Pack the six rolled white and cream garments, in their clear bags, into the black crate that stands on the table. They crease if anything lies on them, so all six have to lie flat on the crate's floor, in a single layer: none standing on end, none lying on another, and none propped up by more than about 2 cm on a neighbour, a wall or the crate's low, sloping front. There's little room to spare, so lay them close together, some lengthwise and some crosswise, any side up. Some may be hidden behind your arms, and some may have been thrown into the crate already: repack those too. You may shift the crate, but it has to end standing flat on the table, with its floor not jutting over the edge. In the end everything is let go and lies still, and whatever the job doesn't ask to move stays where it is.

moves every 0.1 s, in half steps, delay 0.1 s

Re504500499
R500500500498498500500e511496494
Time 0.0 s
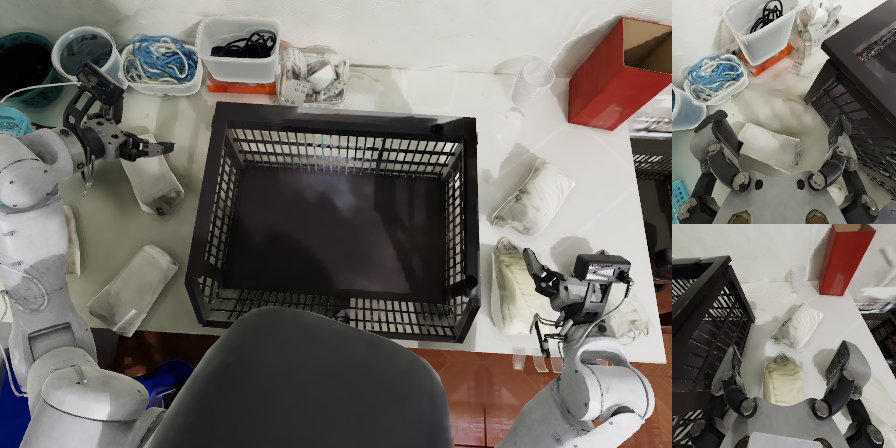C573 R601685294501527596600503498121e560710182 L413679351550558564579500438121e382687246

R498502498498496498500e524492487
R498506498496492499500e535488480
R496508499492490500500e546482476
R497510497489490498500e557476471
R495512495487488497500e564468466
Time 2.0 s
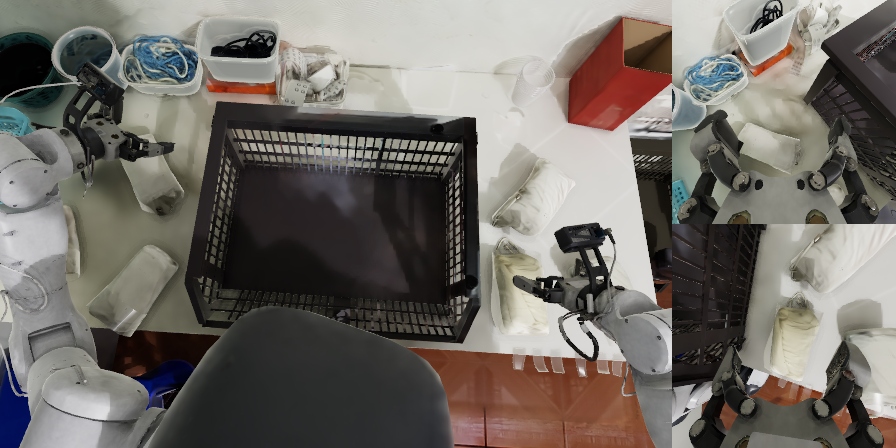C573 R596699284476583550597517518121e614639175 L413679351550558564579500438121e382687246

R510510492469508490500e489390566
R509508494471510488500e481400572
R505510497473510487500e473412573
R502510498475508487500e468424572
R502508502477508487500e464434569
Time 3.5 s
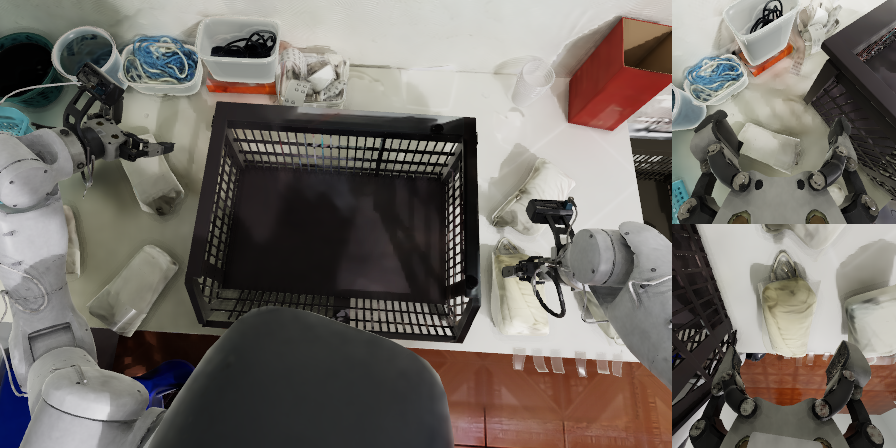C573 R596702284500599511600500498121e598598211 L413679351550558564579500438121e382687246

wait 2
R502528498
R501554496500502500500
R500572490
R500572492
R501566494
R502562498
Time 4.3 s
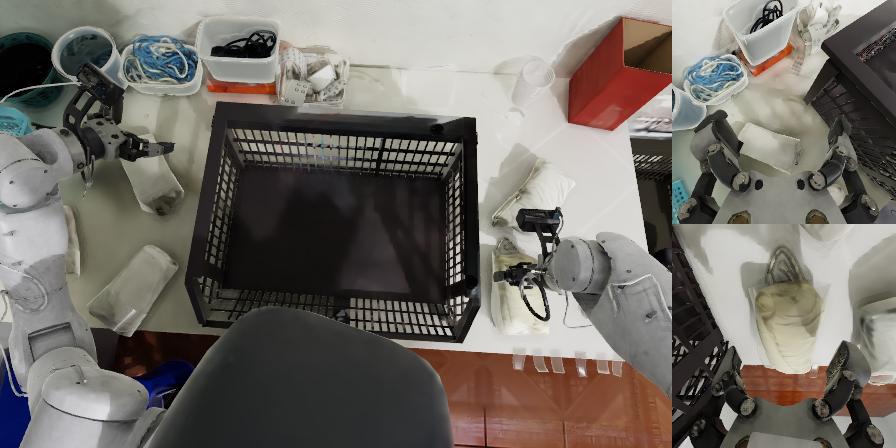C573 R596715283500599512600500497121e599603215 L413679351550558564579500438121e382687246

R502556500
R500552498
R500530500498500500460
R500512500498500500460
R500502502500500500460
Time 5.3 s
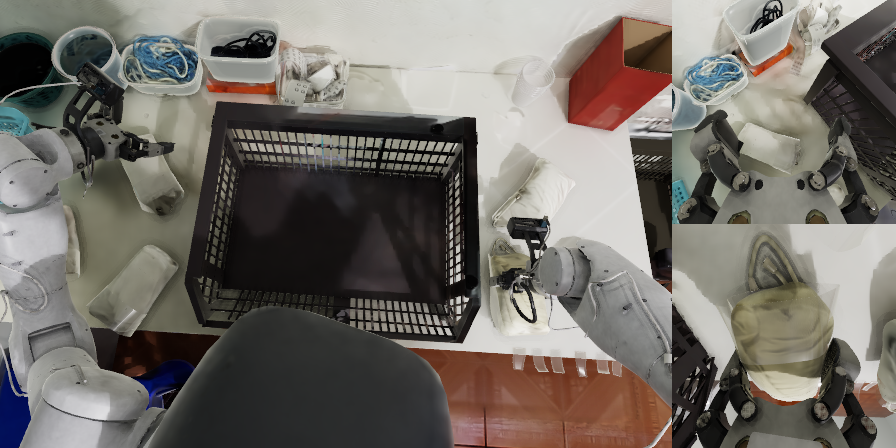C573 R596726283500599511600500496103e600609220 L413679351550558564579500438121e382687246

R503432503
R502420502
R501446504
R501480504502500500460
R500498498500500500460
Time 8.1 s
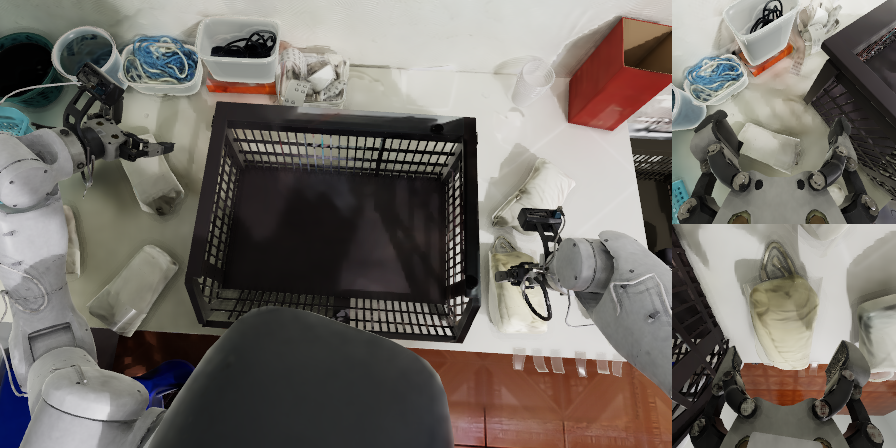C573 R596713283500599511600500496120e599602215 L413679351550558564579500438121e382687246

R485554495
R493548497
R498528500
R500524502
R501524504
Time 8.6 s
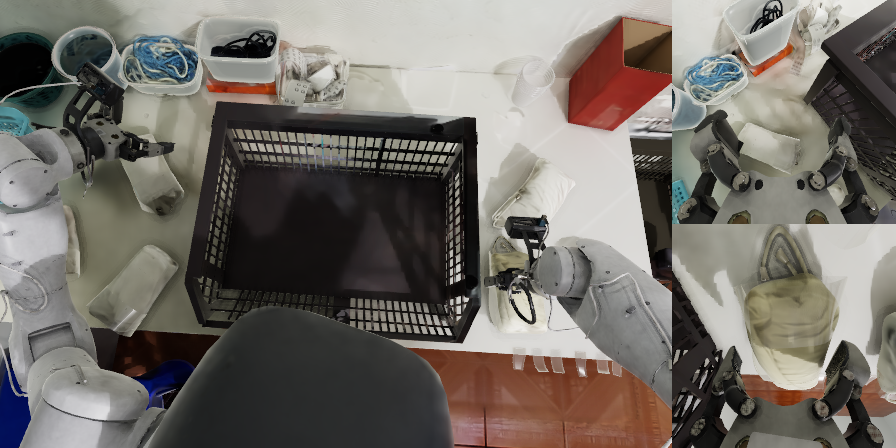C573 R594723282500599511600500497120e600606219 L413679351550558564579500438121e382687246

R500526500
R500516502
R498506502500500500460
R499500504500500500460
R499500504500500500460
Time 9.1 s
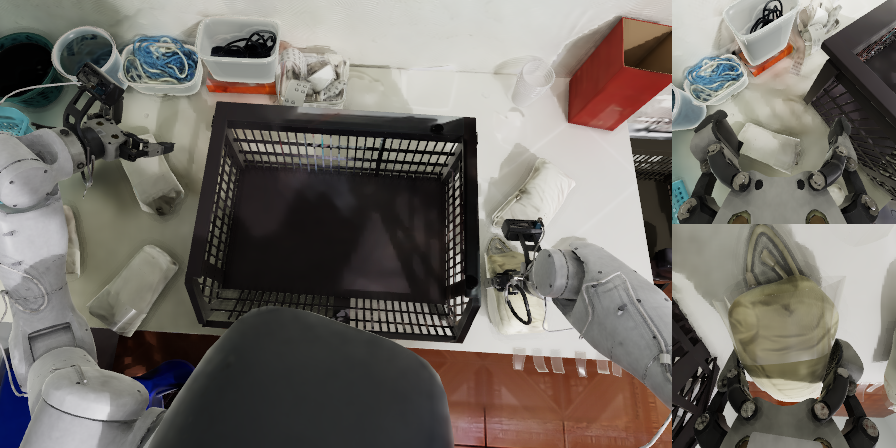C573 R594727282500599511600500497108e600609221 L413679351550558564579500438121e382687246

R498500502500500500460
R498500500500500500460
R498500500500500500460
R498500500500500500460
R500494500
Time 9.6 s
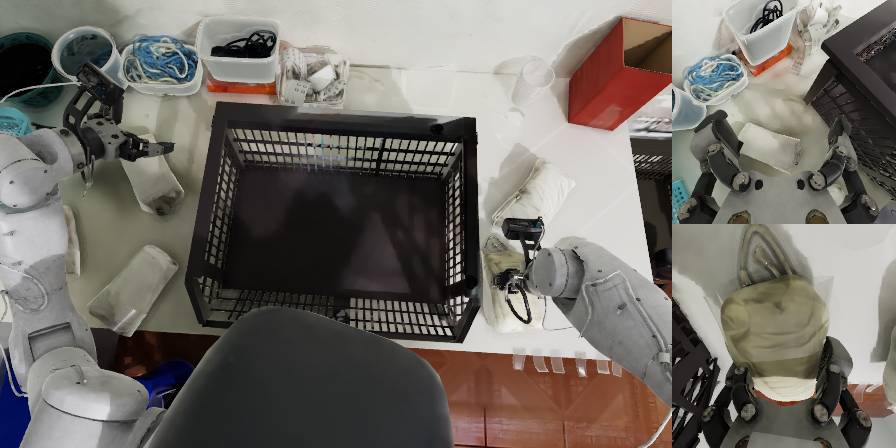C573 R594727283500599511600500497089e600609221 L413679351550558564579500438121e382687246

R500490498
R500480498
R502474500
R504482501
R504492501
hold
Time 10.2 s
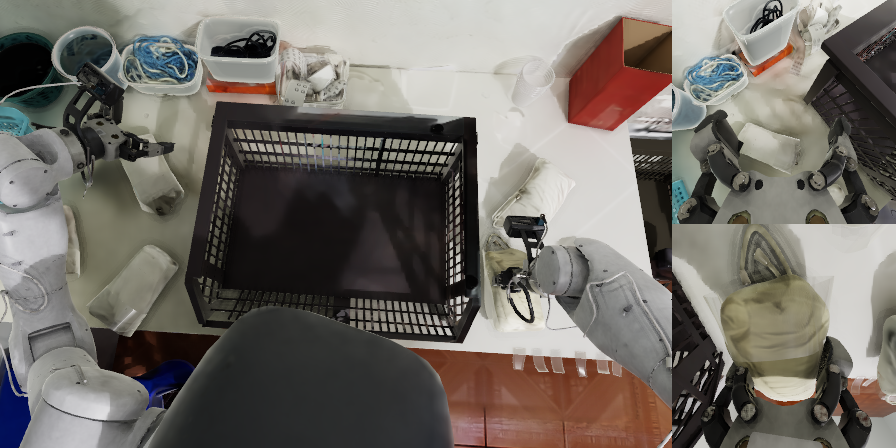C573 R593723283500599511600500497089e599606219 L413679351550558564579500438121e382687246

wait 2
R502456500
R502414500
R500384508504494501490
R498378509506490501490
R493376508508488500490
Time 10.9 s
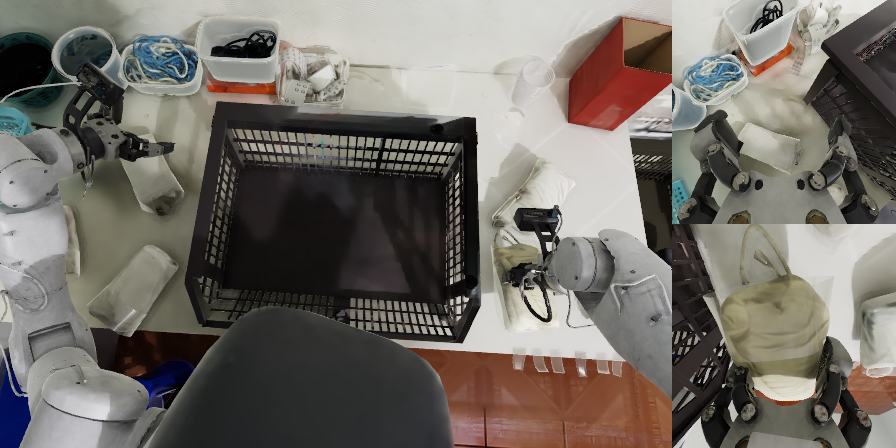C573 R593707282499599510600501500089e598600212 L413679351550558564579500438121e382687246

R489376504509484502490
R475380505509478502490
R463380508509476502490
R449400509506474501490
R443416510506472499490
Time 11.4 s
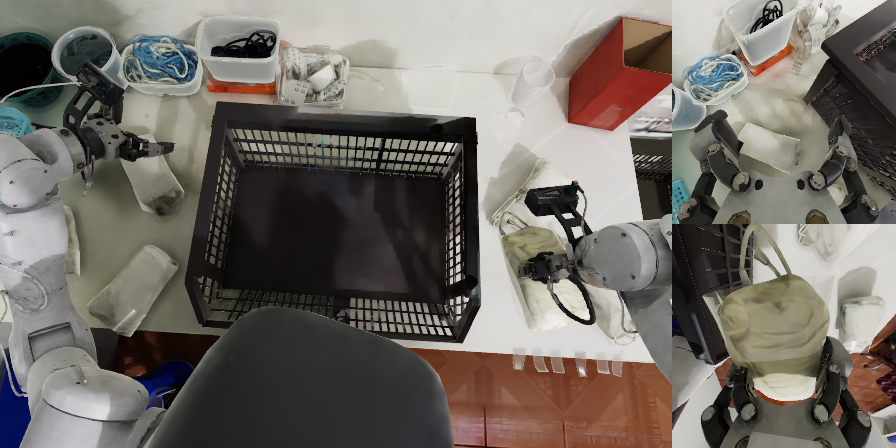C573 R587678282494599514598503518089e594591200 L413679351550558564579500438121e382687246

R438442507503472497490
R436458506503476495490
R429470503501476496490
R427474503499474496490
R427482503499474496490
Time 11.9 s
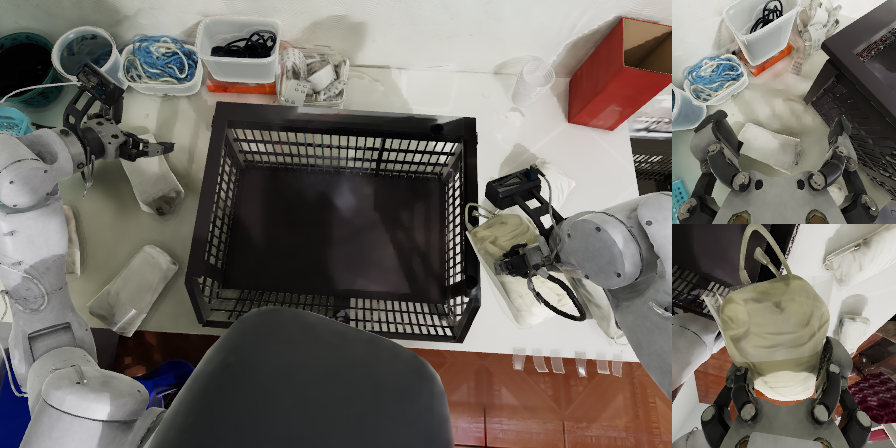C573 R573667283493599515593501537089e589586199 L413679351550558564579500438121e382687246

R427488501499474496490
R425496502497474497490
R425500502497474497490
R425504502499474496490
R425504502499472496490
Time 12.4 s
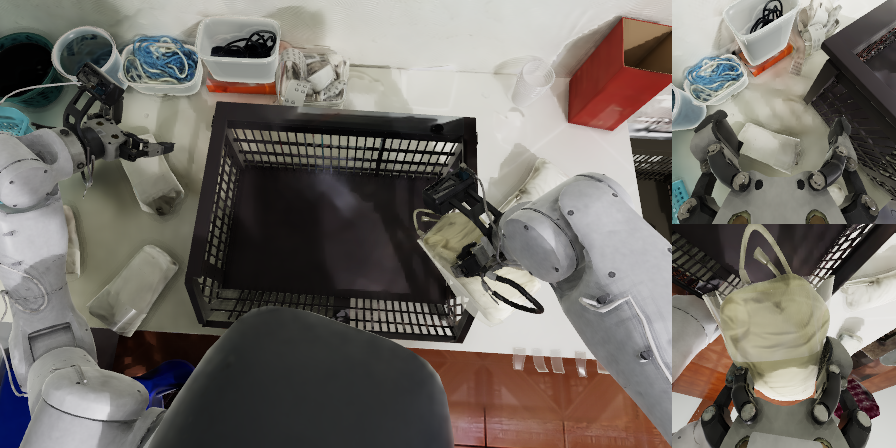C573 R553664284493599512581499559089e582582206 L413679351550558564579500438121e382687246

R423508502497472497490
R425512502497472497490
R427520503499472496490
R429526503499470496490
R433534500498468498490
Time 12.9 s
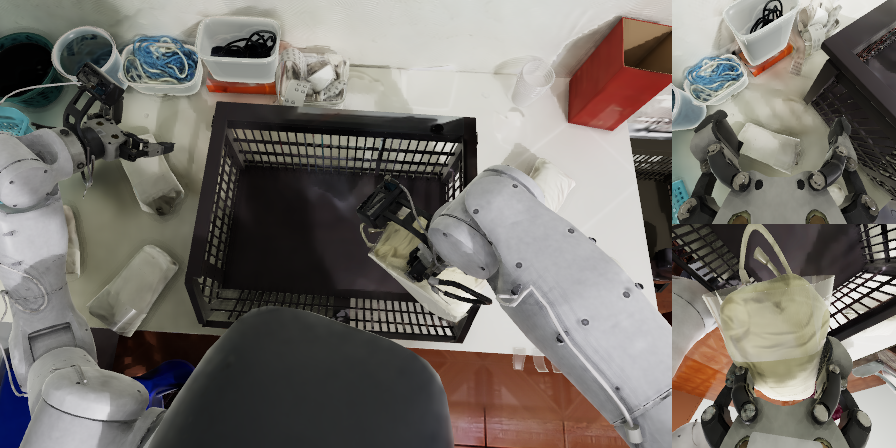C573 R534667284494599509564497577088e574581214 L413679351550558564579500438121e382687246

R437540501498468498490
R449552501498468498490
R459562499498466500490
R474572495498468500490
R484576493496470501490
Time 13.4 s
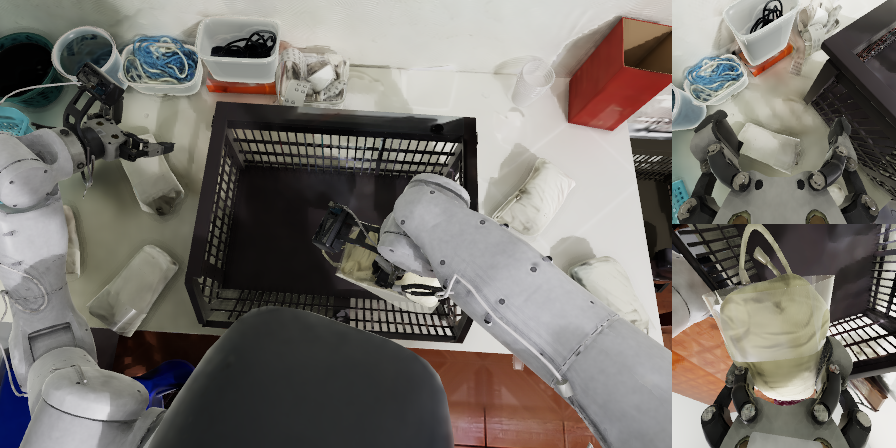C573 R522679284493600506539497592088e569583224 L413679351550558564579500438121e382687246

R498576492497474503490
R511576494497478503490
R519574492497480503490
R521574493497480503490
R521574493497484503490
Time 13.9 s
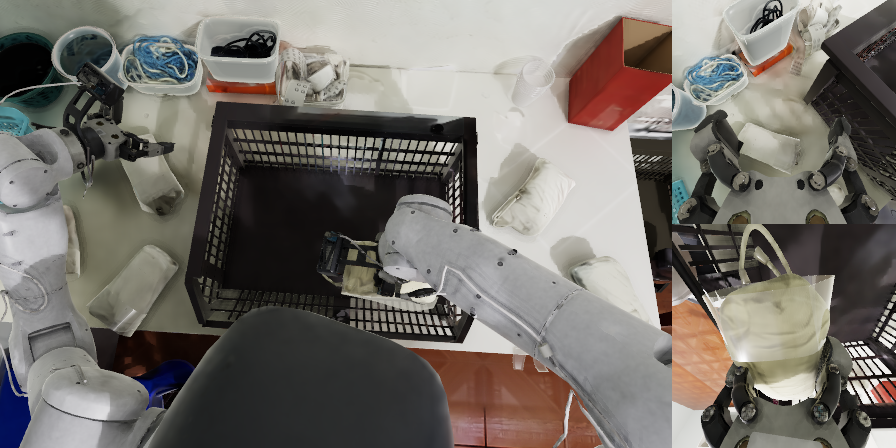C573 R523697284491600503517499598088e572591233 L413679351550558564579500438121e382687246

R521574493497488503490
R516570497498494502490
R510560498
R506548501
R504528501
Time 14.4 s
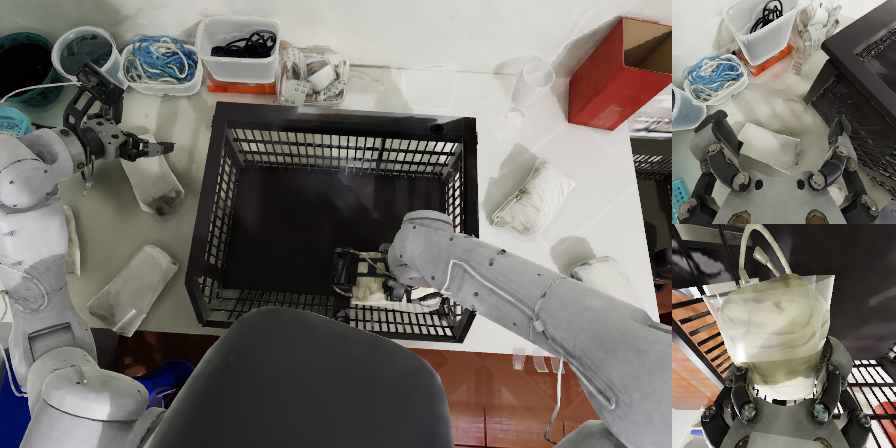C573 R527713283489599501510500599088e575599239 L413679351550558564579500438121e382687246

R502522502
R501524504
R502524502
R502520502
R503516503
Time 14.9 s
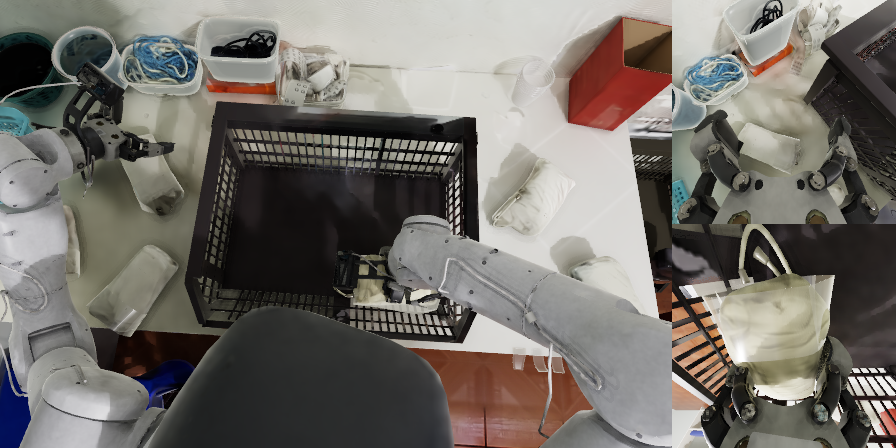C573 R528719283489599501510500599088e575603242 L413679351550558564579500438121e382687246

R501516504
R500516502
R500516502
R500512502
R500506502
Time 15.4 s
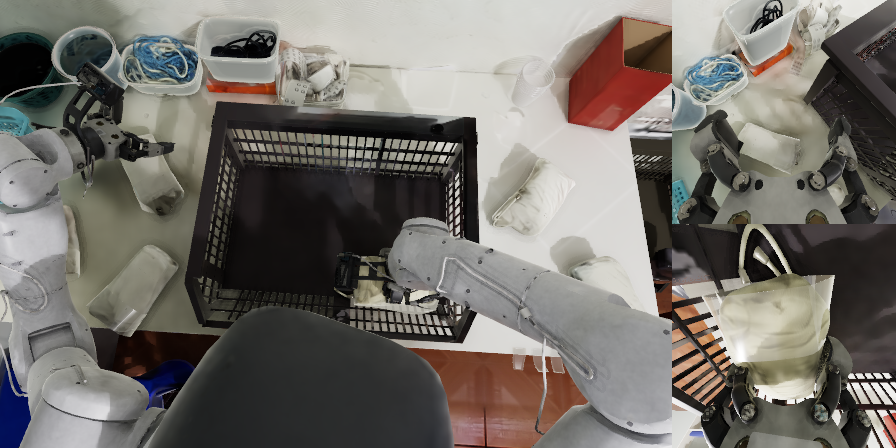C573 R528723283489599501510500599088e575605243 L413679351550558564579500438121e382687246

hold
hold
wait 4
R500500500500500500514
R500500500500502500513
R498476498500500500511
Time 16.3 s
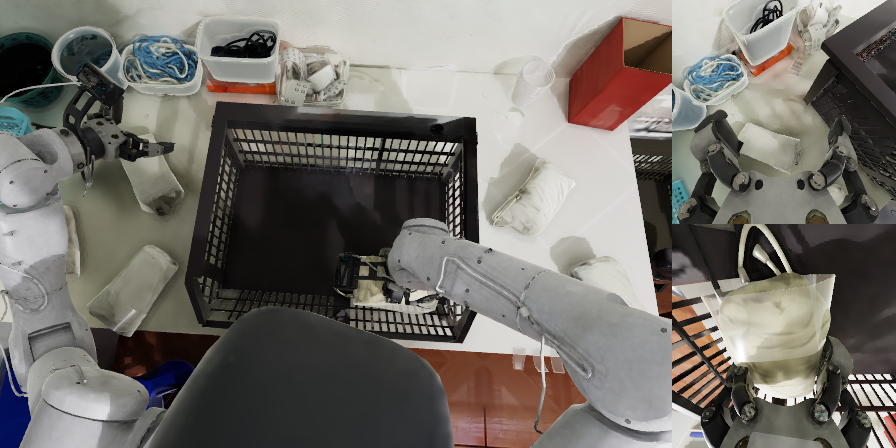C573 R528723284489599501511500599094e575605243 L413679351550558564579500438121e382687246

R495452497
R491418498
R489400496500502500500
R508388498500506500500
R528384496500510500500
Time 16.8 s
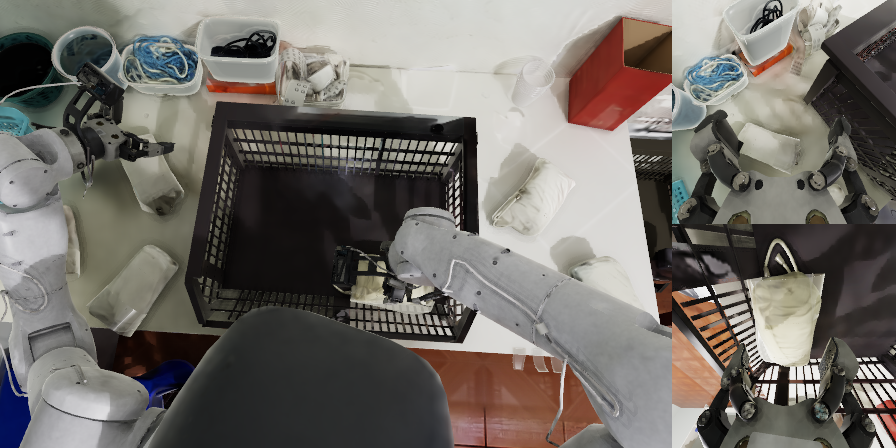C573 R527707282489599500512502599100e575596236 L413679351550558564579500438121e382687246

R546388496502516502520
R554392495502516502520
R563406491500518502513
R564416493500520502500
R566432492500520502500
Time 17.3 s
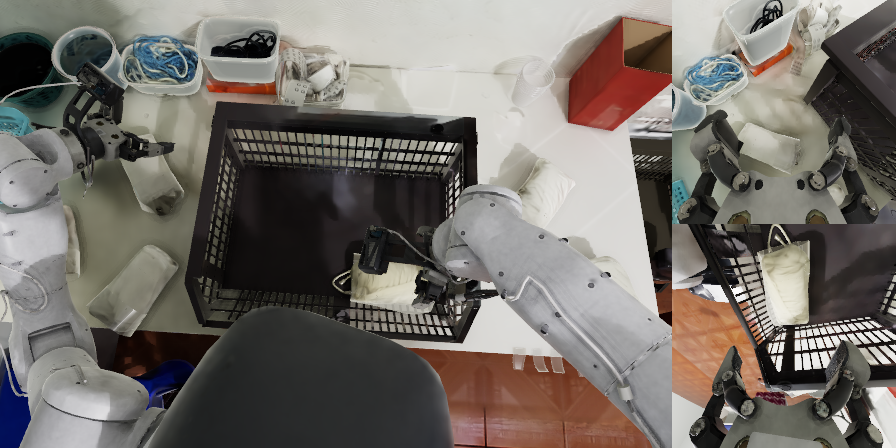C573 R538684280488599500524503597119e580587219 L413679351550558564579500438121e382687246

R564444493500518502500
R566460492500520502500e537510453
R566470492501520504500e542518458
R567480490499520506500
R569486489499520504500
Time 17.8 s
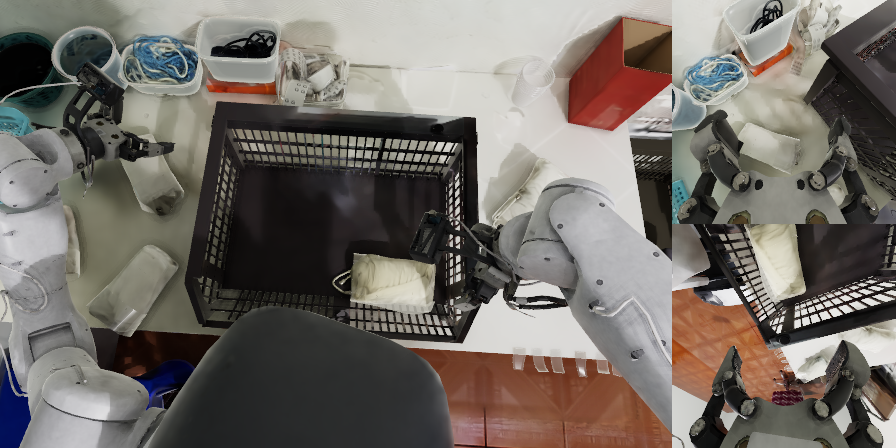C573 R554671278486599502540504592120e588587207 L413679351550558564579500438121e382687246

R571492489498520502500
R571496489498520502500
R571502489499520504500e533528473
R572504491497520505500e531530475
R570510491499520504500
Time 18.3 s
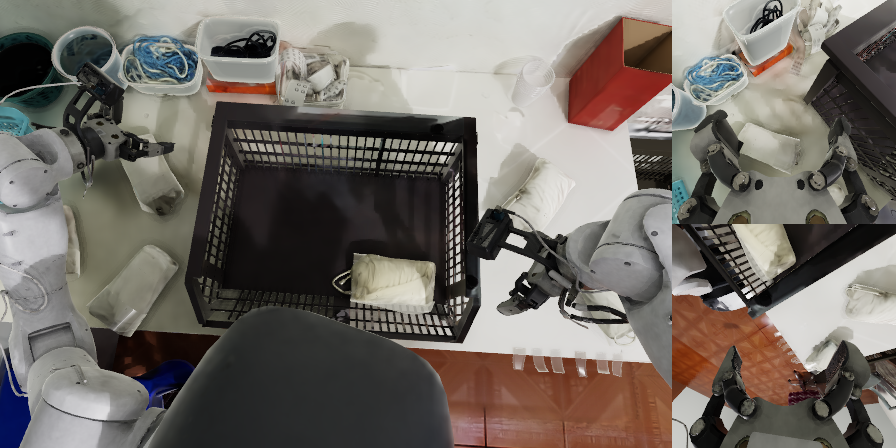C573 R574670275484599503556507582120e595592198 L413679351550558564579500438121e382687246

R568514492499520504500
R570516491498520502500
R571516495498520502500
R570520493498518502500
R570524493498518500500
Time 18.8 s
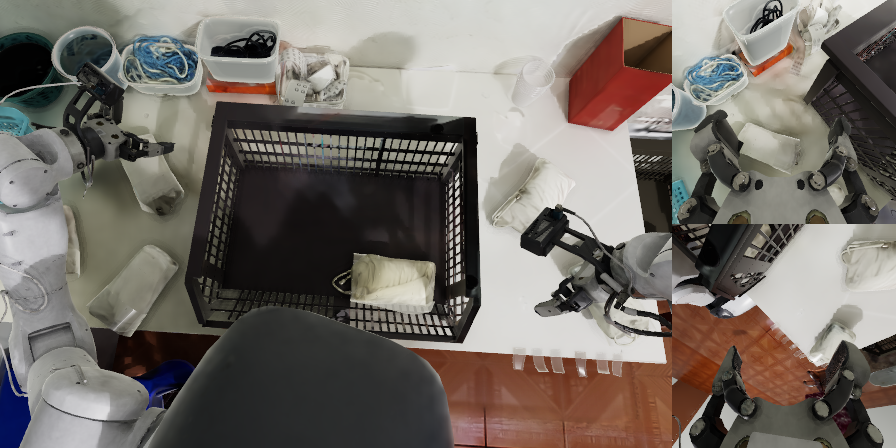C573 R591674274482598505570509571120e601597194 L413679351550558564579500438121e382687246

R568528494498518500500
R566528494500518500500
R564532494500518502500
R565532496502518502500e510516500
R565534496502518500500e510518500
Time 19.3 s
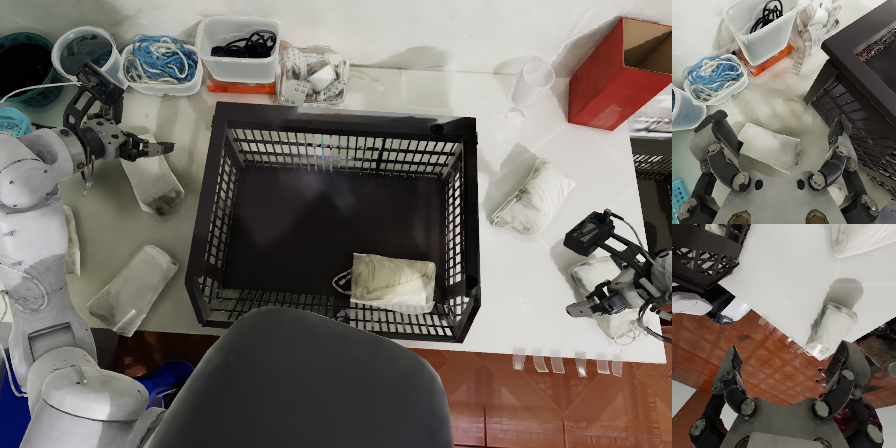C573 R608680273483598508580509559120e605603193 L413679351550558564579500438121e382687246

R564536494502518498500
R562538495502518500500
R562538495502518500500
R562540495503518497500
R560542495505516497500
